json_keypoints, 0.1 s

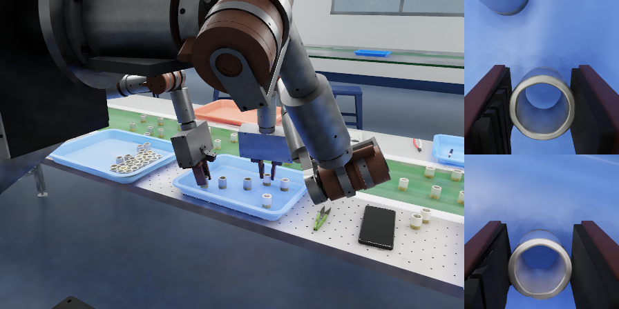R 488 -244 38, 25 6 -97, 23 -97 0, 24. L 380 -101 32, 5 -25 -97, -97 -22 1, 24. Camera -392 -647 478, 80 47 -37, 51 -86 0
{"right": {"points": [457.3, -251.6, 153.8, 482.6, -222.7, 38.1, 492.7, -265.1, 37.9]}, "left": {"points": [374.1, -70.5, 147.5, 358.7, -105.5, 31.7, 401.1, -95.7, 31.3]}}

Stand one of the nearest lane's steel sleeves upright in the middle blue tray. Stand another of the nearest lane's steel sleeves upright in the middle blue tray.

{"right": {"points": [456.1, -252.2, 151.7, 482.7, -228.2, 36.0, 490.6, -260.4, 35.9]}, "left": {"points": [373.5, -70.3, 147.3, 364.3, -104.0, 31.4, 396.0, -96.9, 31.4]}}
